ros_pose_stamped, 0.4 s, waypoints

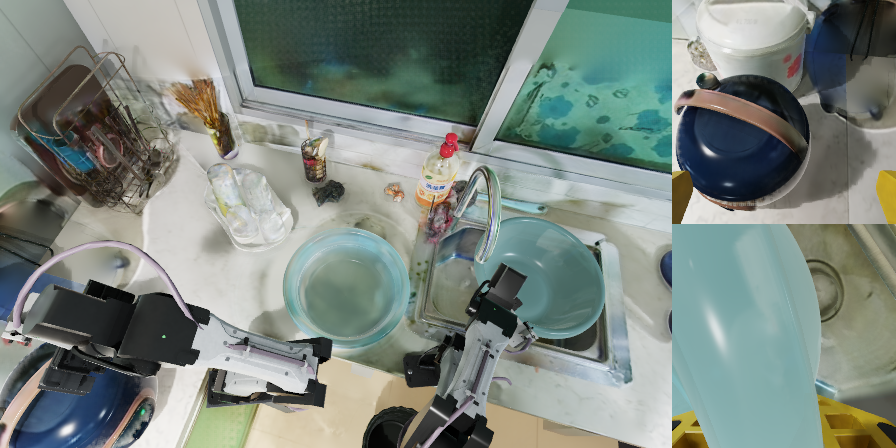R 135 -374 64, 31 -49 -81, -37 73 -58, 23. L 41 420 395, 17 79 -60, 98 -21 0, 94. Camera -120 31 972, 49 -3 -87, -8 -100 -1
right_pose: {position: {x: 0.1348, y: -0.3737, z: 0.0639}, orientation: {x: -0.231, y: 0.924, z: -0.289, w: 0.097}}
right_gripper: {position: 0.0225}
left_pose: {position: {x: 0.0407, y: 0.4201, z: 0.3949}, orientation: {x: -0.694, y: -0.562, z: -0.349, w: 0.282}}
left_gripper: {position: 0.0940}

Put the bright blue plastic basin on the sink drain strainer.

right_pose: {position: {x: 0.1308, y: -0.3746, z: 0.0294}, orientation: {x: -0.211, y: 0.930, z: -0.290, w: 0.077}}
right_gripper: {position: 0.0000}
left_pose: {position: {x: 0.0405, y: 0.4201, z: 0.3948}, orientation: {x: -0.694, y: -0.562, z: -0.349, w: 0.282}}
